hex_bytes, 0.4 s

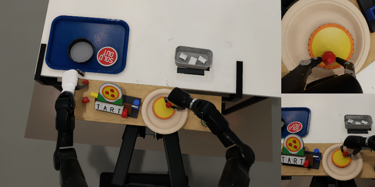R 136 1197 213, -23 97 -12, -75 -10 66, 27, tips 0 99 183, 1 141 180, -8 100 123, -30 101 120, -51 110 120. L -281 1187 332, 46 86 20, -32 -5 95, 40, tips 12 105 185, 12 158 185, 14 106 127, 37 110 123, 59 116 121. Camera 1233, 0 98 22, 100 0 0

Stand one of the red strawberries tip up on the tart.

7F87F08448078047FBA2D8008008008008008008008008008008008008008008008008008008008008005E8800800800800800800800800800800800800800800800
